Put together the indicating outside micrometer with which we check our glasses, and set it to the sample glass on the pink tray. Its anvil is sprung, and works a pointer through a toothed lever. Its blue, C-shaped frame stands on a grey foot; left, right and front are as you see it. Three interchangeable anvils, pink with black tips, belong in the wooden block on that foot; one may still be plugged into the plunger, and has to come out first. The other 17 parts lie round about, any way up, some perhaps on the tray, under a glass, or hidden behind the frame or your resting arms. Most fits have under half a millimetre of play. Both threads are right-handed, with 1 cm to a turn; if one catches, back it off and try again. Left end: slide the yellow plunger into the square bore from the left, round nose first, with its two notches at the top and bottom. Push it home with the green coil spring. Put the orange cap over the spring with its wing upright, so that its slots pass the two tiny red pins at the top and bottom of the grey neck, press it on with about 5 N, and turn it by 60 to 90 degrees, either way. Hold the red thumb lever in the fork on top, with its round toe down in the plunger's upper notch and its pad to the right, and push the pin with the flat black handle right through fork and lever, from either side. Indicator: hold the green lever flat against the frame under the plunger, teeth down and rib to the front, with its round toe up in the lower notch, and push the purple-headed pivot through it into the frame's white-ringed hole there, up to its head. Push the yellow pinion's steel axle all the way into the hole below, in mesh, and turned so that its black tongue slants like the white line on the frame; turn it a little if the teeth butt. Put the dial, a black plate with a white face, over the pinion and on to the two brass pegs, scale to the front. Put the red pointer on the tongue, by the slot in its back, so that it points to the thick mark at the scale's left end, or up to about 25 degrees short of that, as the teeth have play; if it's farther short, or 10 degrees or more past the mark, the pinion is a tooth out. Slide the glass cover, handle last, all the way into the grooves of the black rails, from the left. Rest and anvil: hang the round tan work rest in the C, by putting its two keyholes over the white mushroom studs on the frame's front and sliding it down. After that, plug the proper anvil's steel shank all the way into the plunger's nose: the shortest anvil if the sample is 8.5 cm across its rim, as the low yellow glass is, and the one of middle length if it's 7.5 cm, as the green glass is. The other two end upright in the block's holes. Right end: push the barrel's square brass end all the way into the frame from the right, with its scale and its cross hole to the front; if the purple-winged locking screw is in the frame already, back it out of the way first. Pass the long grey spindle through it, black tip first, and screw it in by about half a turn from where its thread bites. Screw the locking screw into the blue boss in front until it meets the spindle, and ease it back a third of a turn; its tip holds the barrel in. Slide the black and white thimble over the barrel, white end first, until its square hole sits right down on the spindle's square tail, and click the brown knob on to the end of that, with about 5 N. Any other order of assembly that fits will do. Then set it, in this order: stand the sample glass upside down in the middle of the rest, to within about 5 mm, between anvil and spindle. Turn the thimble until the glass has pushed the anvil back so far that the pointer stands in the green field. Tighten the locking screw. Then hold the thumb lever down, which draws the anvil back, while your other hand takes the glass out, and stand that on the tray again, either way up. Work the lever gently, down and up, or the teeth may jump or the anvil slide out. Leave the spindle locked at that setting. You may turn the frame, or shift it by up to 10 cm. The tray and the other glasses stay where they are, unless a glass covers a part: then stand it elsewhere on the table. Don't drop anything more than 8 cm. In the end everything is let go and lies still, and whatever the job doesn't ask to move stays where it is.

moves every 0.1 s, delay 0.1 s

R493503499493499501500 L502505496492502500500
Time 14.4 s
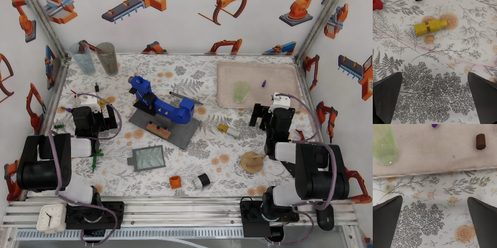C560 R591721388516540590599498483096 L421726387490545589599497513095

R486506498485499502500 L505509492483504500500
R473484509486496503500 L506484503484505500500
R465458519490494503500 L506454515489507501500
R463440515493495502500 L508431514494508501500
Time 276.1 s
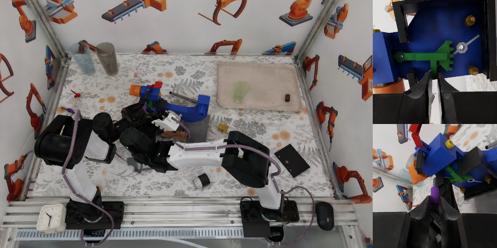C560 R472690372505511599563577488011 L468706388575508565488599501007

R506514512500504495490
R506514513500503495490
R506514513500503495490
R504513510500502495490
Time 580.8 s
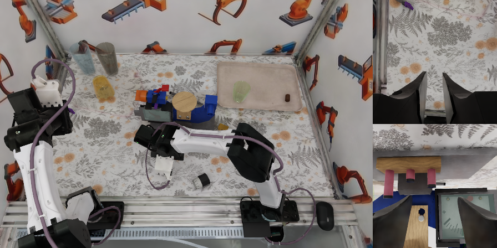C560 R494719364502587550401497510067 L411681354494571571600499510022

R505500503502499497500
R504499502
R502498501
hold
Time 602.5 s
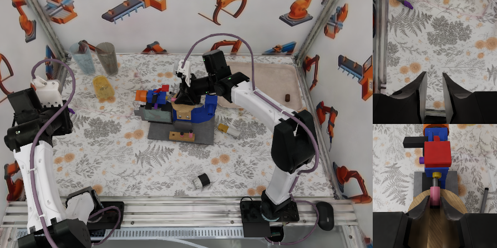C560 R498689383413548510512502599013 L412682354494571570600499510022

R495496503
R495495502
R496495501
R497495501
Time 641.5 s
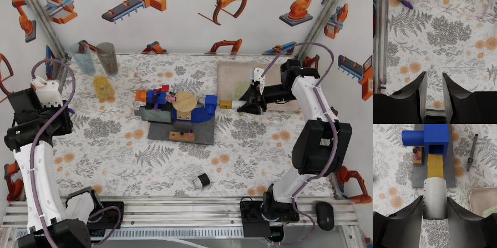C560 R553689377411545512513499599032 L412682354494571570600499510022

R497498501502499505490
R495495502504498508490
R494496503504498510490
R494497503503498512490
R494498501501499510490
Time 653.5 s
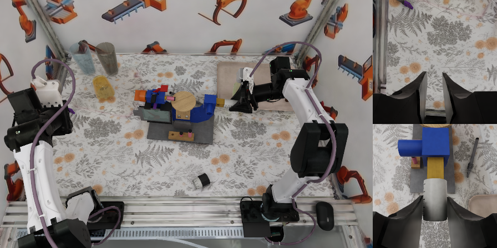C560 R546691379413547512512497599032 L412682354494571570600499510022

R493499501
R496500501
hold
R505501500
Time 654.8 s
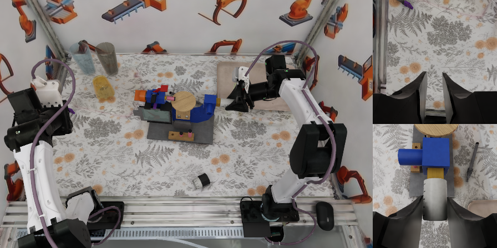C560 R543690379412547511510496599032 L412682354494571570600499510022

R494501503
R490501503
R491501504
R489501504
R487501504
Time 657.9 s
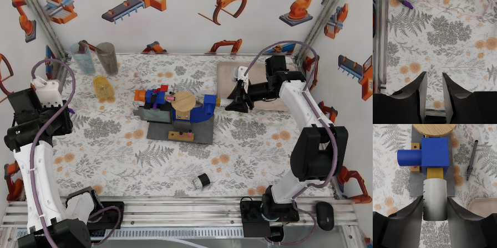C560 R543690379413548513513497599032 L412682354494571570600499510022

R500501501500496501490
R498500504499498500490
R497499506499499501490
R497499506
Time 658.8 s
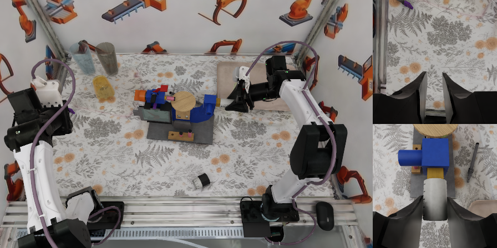C560 R543690379412546511512498599032 L412682354494571570600499510022

R494501503
R494501503
R494501503
R494501503
R494501503
R494501503
R496501503
R498501503
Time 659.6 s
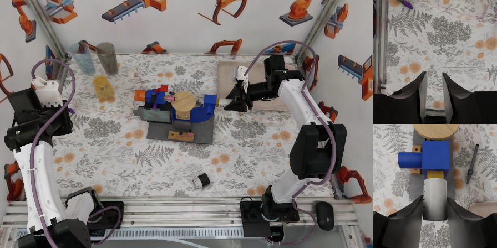C560 R542690379412546511511497599032 L412682354494571570600499510022

R499501503
R500501502
R501501502
R501501502
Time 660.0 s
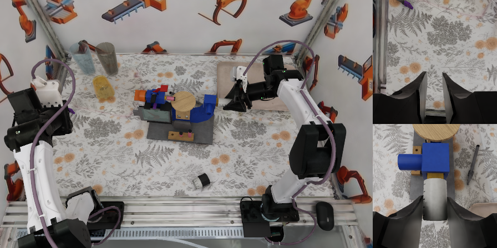C560 R541690379412546510510497599032 L412682354494571570600499510022

R501501502
R501501502
R501501502
R501501502
R501501502
R501501502
hold
R500501502
R499501503501501499490
R496501503
R494501503
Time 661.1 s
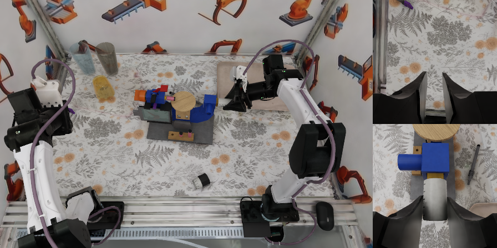C560 R541690379412546510510498599032 L412682354494571570600499510022

R493500503
R493500503
R493500502
R491500501
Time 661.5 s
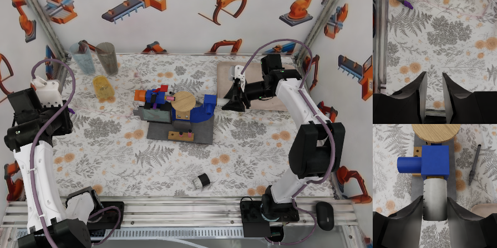C560 R540690380412547510511499599032 L412682354494571570600499510022

R491500501
R491501501
R495501501
R495500501
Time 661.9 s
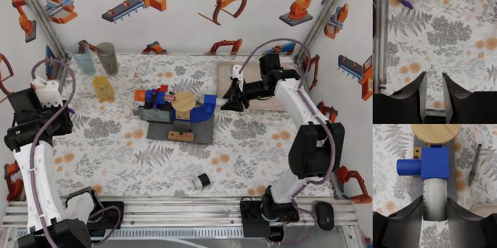C560 R539690380413548510511499599032 L412682354494571570600499510022

R495500501
R495500501
R495500501
R495500501
R495500501
R495500501
R495500501
R495500501
R495500501
R496501499501499501490
R497502498500499500490
R497501499501499500514
R497500500501499500511
R497500500501499500510
R501501503
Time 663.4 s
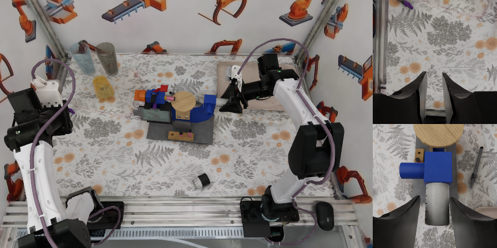C560 R537689379412547508509499600043 L412682354494571570600499510022

R505503504
R506504504
R506504504
R506504504
R506504504
R505504503
R504504503
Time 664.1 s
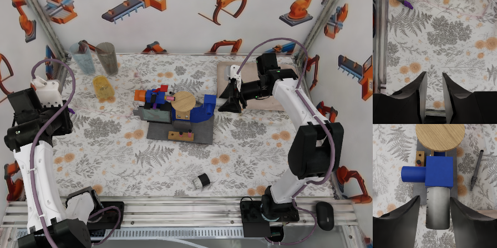C560 R536689379412546508508499600043 L412682354494571570600499510022

R504504502
R504504501
R504504501
R504504500
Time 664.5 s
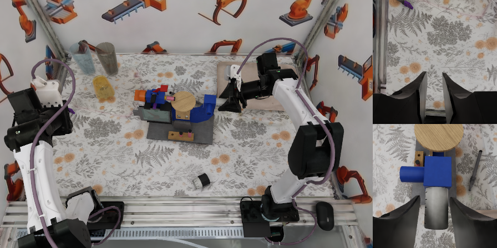C560 R536689379412546508508498600043 L412682354494571570600499510022

R503503500
R501503499
R501502499
R500502498
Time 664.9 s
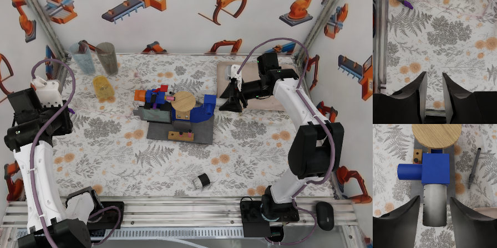C560 R537689380412547509509498600043 L412682354494571570600499510022

R500502498
R500502498
hold
hold
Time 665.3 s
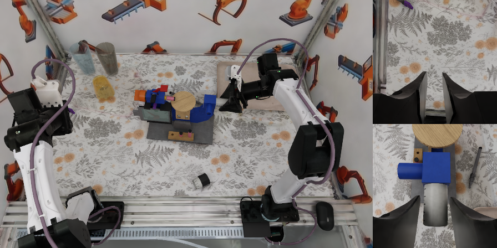C560 R537690380412547509510498600043 L412682354494571570600499510022

hold
R501498497
R503497494498499501500
R507492492
R511487489497498501500
R515477489498497501500
R518467490499496501500
R519459504503497499500
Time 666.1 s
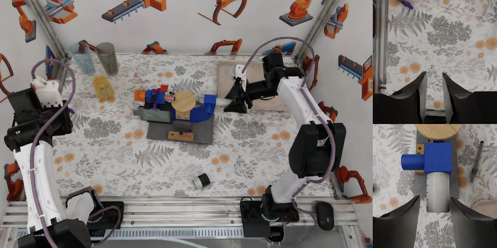C560 R542688379413549509511501599043 L412682354494571570600499510022

R519455514506499498500
R516456527508500495526
R515460535509501491526
R508478538506503489516
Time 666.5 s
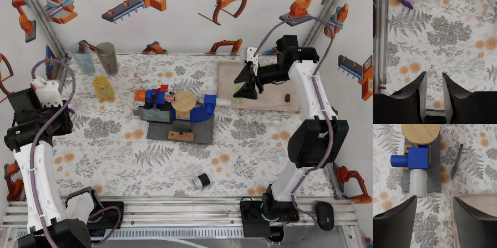C560 R549672390415551516512488599068 L412682354494571570600499510022

R504495536502505488500
R500506531499506488500
R491516528495505489500
R483523525493504490500
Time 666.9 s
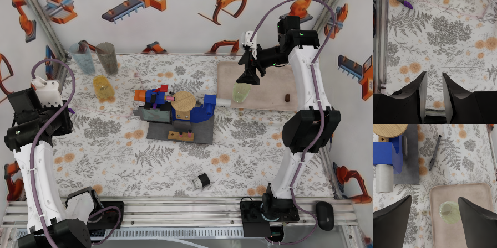C560 R552672402422558522516484597068 L412682354494571570600499510022

R480527521492504491500
R479530519492504492500
R479529520494505493500
R477528522496505493500
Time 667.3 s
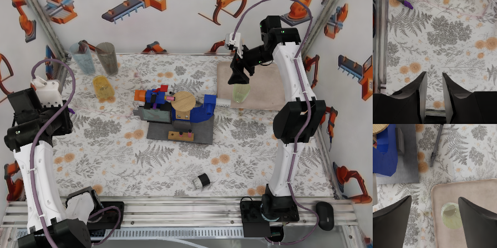C560 R546683407428567517518494598068 L412682354494571570600499510022

R480520520499504495500
R478521517499504495500
R477523515499504494500
R473529514498504494500
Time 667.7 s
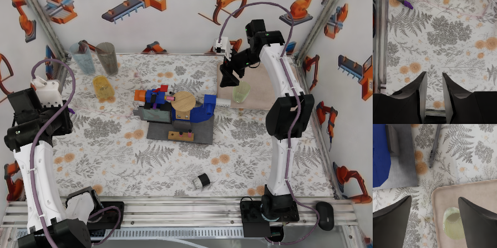C560 R541692411433572515521499598068 L412682354494571570600499510022

R476528511498503494500
R476533510497504494500
R477535509496506493500
R474539510496506492500
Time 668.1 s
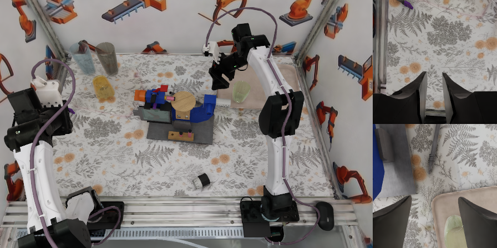C560 R535701413437577514524502597068 L412682354494571570600499510022

R479531508497505494500
R477531507498505494500
R476530508499506493500
R472533509499506492500
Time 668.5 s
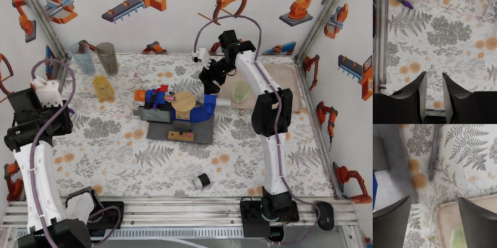C560 R529711414443581513529505596068 L412682354494571570600499510022

R474530507498505493500
R474524507500505494500
R477512510504505496500
R478505512506505497500
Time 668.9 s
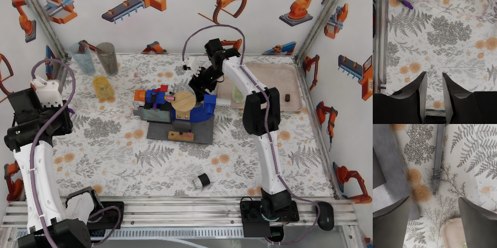C560 R523723413450586510534509594068 L412682354494571570600499510022

R478505511506504498500
R480507509505503498500
R482508508504502498500
R484507507504502498500
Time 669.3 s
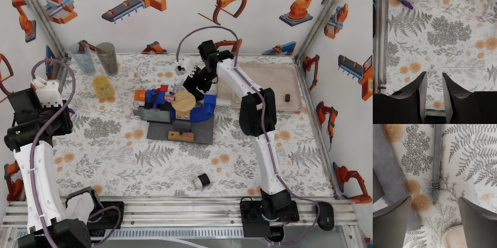C560 R518724414452587514537505593068 L412682354494571570600499510022

R485506507504502498500
R484505507504501498500
R484505506504501498500
R485504506504501498500
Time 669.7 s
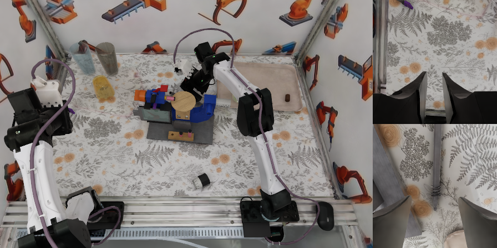C560 R516727414455588515539504592068 L412682354494571570600499510022

R487500507504501499500
R489497508504500500500
R490496508504500500500
R491496507504500500500
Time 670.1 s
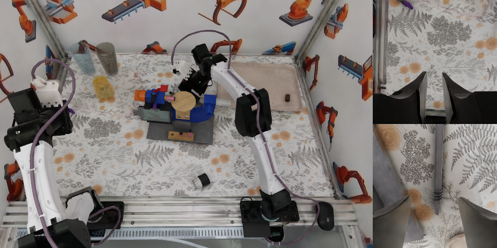C560 R515728414456588515540504592068 L412682354494571570600499510022

R491496506504500500500
R492497505503499500500
R494498504
R497499502
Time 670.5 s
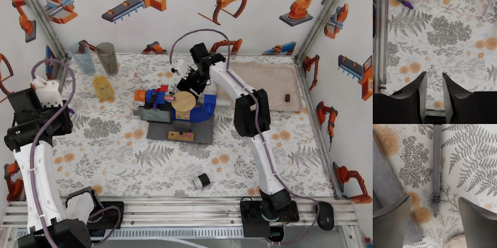C560 R513727416456588518539501592068 L412682354494571570600499510022

hold
hold
hold
R497505508504502502460
R493509515507504503460
